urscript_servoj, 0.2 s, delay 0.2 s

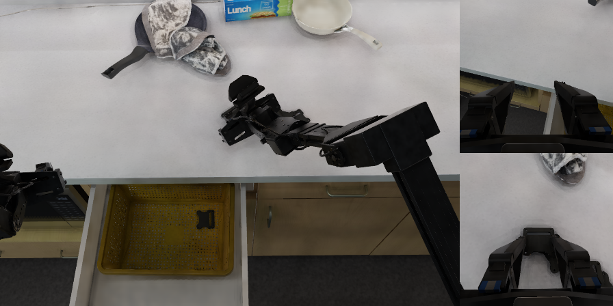R joints 29 62 -12 -12 -12 0, 571 13 23, 68 39 -62, 58 -80 13, 40. L joints 23 24 57 11 -46 -3, 370 417 123, 78 19 -59, 23 -97 0, 58. Camera -15 15 845, 50 1 -87, -1 -100 -2
servoj([0.5084, 1.0880, -0.2100, -0.2142, -0.2171, 0.0049]) # right
rq_move(105) # right
servoj([0.4049, 0.4207, 0.9881, 0.1841, -0.8081, -0.0481]) # left
rq_move(33) # left

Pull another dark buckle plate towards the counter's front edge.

servoj([0.5164, 1.0772, -0.1854, -0.1776, -0.2394, -0.0250]) # right
rq_move(132) # right
rq_move(31) # left
